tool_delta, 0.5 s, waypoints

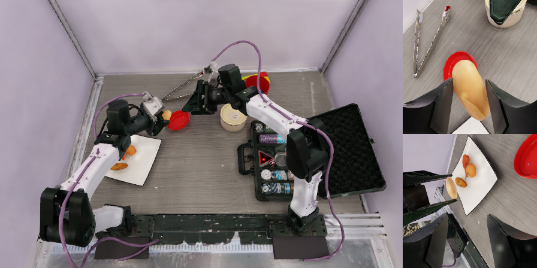R -60 747 535, -87 44 23, 49 81 32, 48. L -155 762 512, 72 31 62, 59 20 -79, 39. Camera 971, -2 87 50, 100 3 0

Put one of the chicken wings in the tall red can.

R503461496520500486499 L536509499493512513461
